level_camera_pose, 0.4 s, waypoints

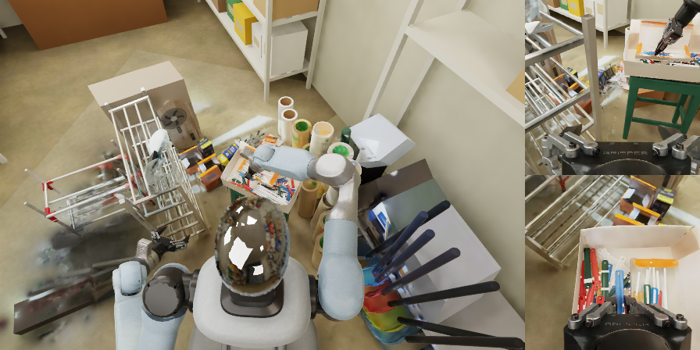R -62 1212 804, -28 92 29, 48 -12 87, 12. L -321 1128 487, 27 57 78, 95 -1 -32, 104. Camera 1708, 1 83 56, 100 -1 0
R485803451472592529548488587012 L420782372527557578595499468104

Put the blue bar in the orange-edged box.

R494806468487588546547465581000
